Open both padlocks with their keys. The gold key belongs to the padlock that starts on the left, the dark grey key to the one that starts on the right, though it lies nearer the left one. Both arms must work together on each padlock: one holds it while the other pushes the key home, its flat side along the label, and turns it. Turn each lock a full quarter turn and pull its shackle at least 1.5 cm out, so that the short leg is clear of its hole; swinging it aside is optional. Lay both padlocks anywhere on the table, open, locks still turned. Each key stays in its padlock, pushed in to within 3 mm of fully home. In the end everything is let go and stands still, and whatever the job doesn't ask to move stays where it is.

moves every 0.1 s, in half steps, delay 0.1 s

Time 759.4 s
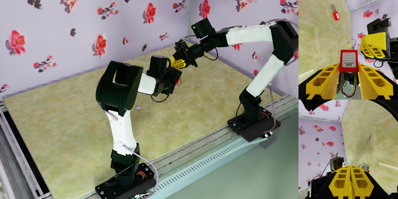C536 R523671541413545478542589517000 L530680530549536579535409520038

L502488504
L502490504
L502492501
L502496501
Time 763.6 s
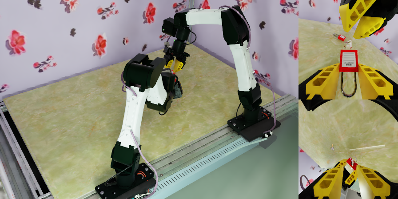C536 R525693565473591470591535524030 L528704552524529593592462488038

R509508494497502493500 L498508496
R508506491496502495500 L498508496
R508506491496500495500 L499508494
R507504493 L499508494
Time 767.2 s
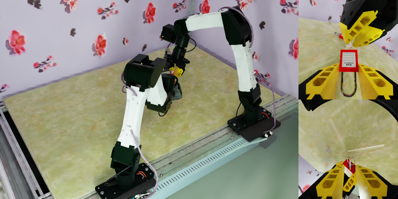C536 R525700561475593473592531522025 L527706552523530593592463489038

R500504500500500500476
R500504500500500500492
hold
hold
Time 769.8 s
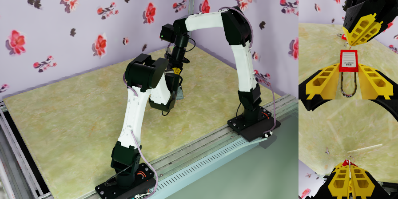C536 R526699562478595477595526519002 L527706552513532594597475495038

R496508492497508479500 L499496497494484534490
R496510492495508478500 L499496497494484534490
R496510492495508478500 L499496497496484536490
R496510492495508478500 L501498498496484536490
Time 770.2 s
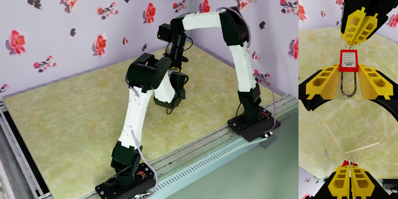C536 R526699562484596478597519516002 L527705553501535594599490502038

R497510493495508478500 L501498498497484534490
R497512493495508478500 L503498499497484534490
R499514494496508481500 L504502501497486529490
R499516494498506482500 L504502501498488525490
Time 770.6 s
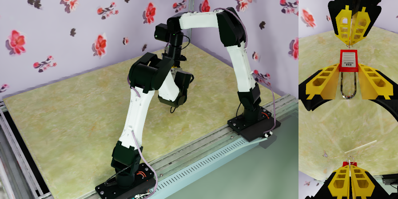C536 R525698561490597478598512512002 L526705552490535593599505509038

R499514494497504486500 L504502501499490516490
R497514493498502489500 L504502501501492510490
R497514493497502491500 L504502501500494507490
R499516494497500491499 L504502501499496504490
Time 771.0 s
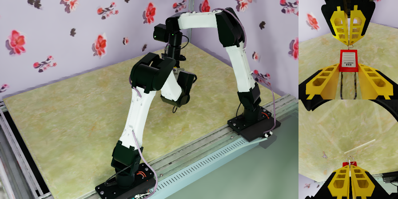C536 R525699561493597479599509510002 L526705552485535592599512511038

R498514496496500492499 L506502502
R501510496497500493499 L508498503
R499504497 L507492504
L504488505
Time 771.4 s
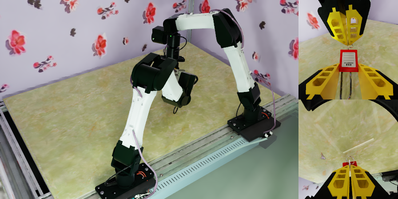C536 R525700561496597478599506510002 L526706552483536592598514512038

L503490502
R499502497 L503492502
R499502497 L503492502
R499502497 L503492502
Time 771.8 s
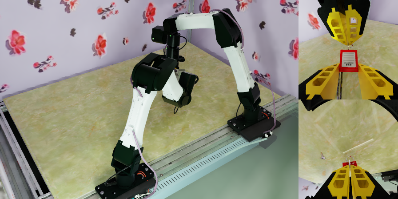C536 R525700561497598478599506510002 L526706552482536592598515513038

L503492502
L503492502
L503492502
L503492502
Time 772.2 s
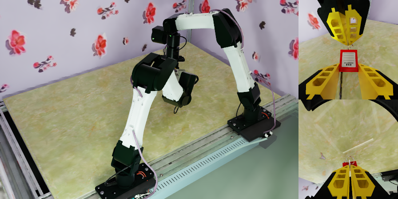C536 R525700561497597478599505510002 L527706552482536592598515513038

L502492504
L502492504
L502492504
L502492504
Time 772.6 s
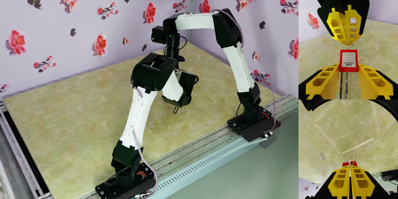C536 R525700561497597478599505510002 L527706552483536592598515513038

L502492504
L502492504
L502492504
L502492504
L502492504
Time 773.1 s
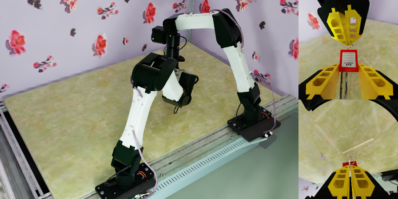C536 R525700561497597478599505510001 L527706552483536592598515513038

L503492502
L502492504
L502492504
L502492504
L502492504
R498502499499500502526 L502492504
R498502499499500502526 L503494502
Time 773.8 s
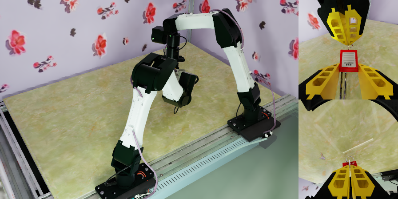C536 R525700561497597478599505509005 L527706552483536592598514513038

R500500500501498503517
R504498498 L488514492495498504490
R504498498 L487514494495498504490
R504498498 L487514494495498504490
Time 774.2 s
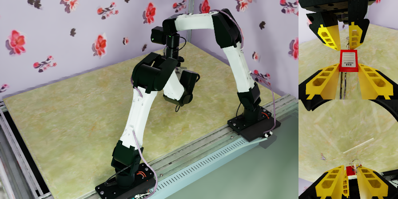C536 R525701561497597478600505508026 L529703553484534593598512512038

R505486503 L488514492495498504490
R508474510499498502500 L488514492
R508454513 L488514492
R508436517 L488514492
R509444515 L489520491494498506490
R510462514 L492528487488500507490
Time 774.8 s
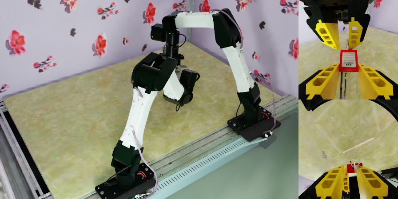C536 R524696561497597477599506509026 L529701554484530594599510514038

R511478512 L493532486487502508490
R509482515 L493532486487502508490
R510482518 L494530487487502508490
R508484520 L497524491488502507490
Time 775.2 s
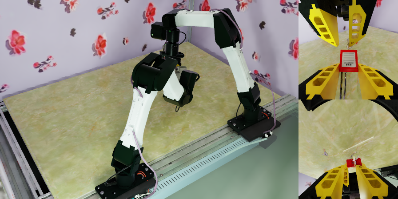C536 R524695560497597475599506510026 L528702553483532593598511514038

R510486518 L499514494492502504490
R510492514 L499508497
R509496508
R507498504
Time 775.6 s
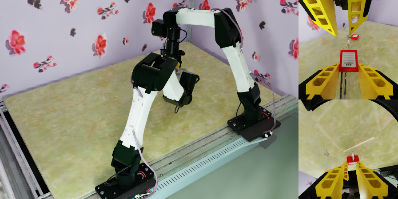C536 R525693562495597476599507510026 L528705552484535592598514512038

R504500505
R502500504
R502500504
hold
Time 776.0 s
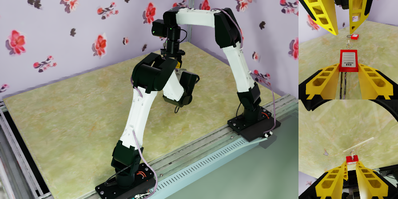C536 R525693562496597476599506510026 L528705552484535592598514512038

hold
hold
hold
hold
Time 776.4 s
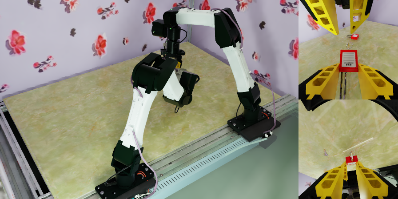C536 R525693562497597476599506510026 L528705552484535592598514512038

R499496509503498502500 L511504495492500494490
R499492516505492503500 L521510490482500491490
R499492538510478507500 L534522484471502483490
R499494557513466509500 L548522481463502476490
R501512568516458508530 L556520480459504471490
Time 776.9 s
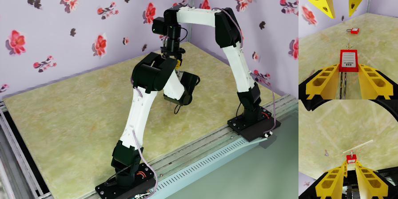C536 R525691566495598480598509515026 L529710550484545588598514511038

R504530567516452505530 L554526476455504470490
R500540565517448507515 L533530479455502473490
R490542570521446512500 L514532483458498477490
R481540576523444515500 L496530488469498485490
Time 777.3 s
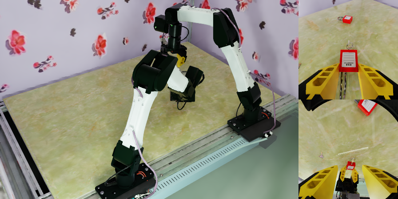C536 R527694575496599485593509536055 L536713548494563577600503506038

R480542581525444517500 L480528494481496490490
R480548581523444515500 L468524501489494495490
R480548581525444517500 L466520501493494496490
R479550579525444517500 L465524499495496497490
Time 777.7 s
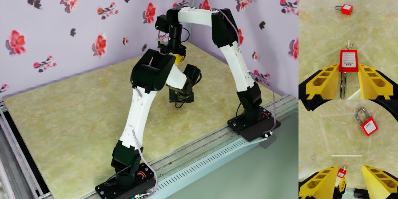C536 R527698585492599493580510559055 L534716547497570571600499506038

R480552578526444515500 L467522500
R481556576523444515500 L471512507
R480556573522446514500 L477514506
R480546556517458511500 L486506510
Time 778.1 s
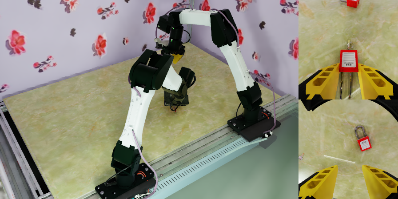C536 R527703594487599500562508578055 L528721546495572569600499508038

R480540549517462511500 L493500514
R479536543516466513500 L496500514
R480534544514468512500 L494502513
R484536539512472510500 L491506511
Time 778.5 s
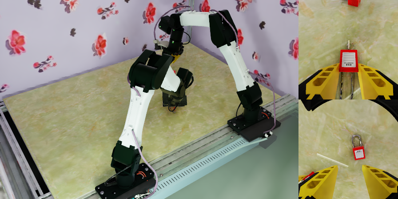C536 R526706601484599504548504588055 L527721546496572569600498507038

R482536534508476510500 L491506511
R479528529508480510500 L493506510
R478526526507482512500 L493506510
R477524528507482512500 L494506508
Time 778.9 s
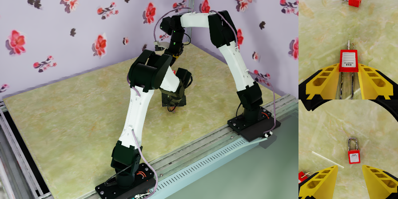C536 R527710605483598506538501592055 L527721546496572570600498507038

R477522528507482514500 L494508508
R476520525506486513500 L494510508
R472514520506490513500 L496510507
R472514513504492512500 L495512504
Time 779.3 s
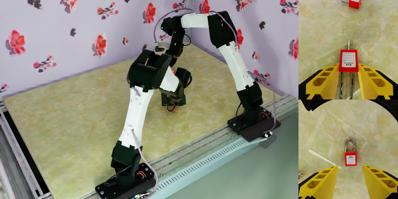C536 R528711607482598507533499595055 L526721547497571570600497507038

R473512511501494513500 L497514501
R475512510501496513500 L499514497
R476512508500496512500 L499514497
R476512508500496512500 L498514496
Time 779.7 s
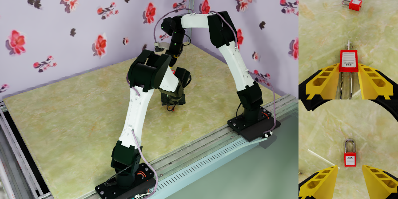C536 R527711608481598508531499595055 L526721548497570571600497507038

R478512507501498510500 L499510497
R484506506500498507500 L499504497
R489500505
R496498502
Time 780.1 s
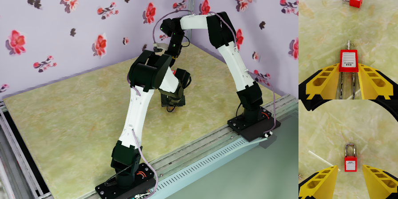C536 R525713609477597507530500595055 L526722548497571570600497507038

hold
R501496503
R501496503
hold
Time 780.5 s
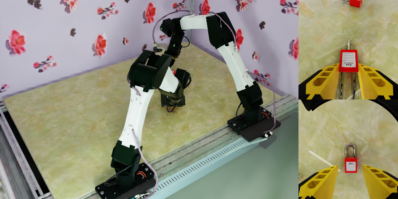C536 R524713609476597507529501596055 L526723548497571570600497507038

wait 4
L500500500
L499502502
hold
hold
L499502502500500500515
L499502502500500500515
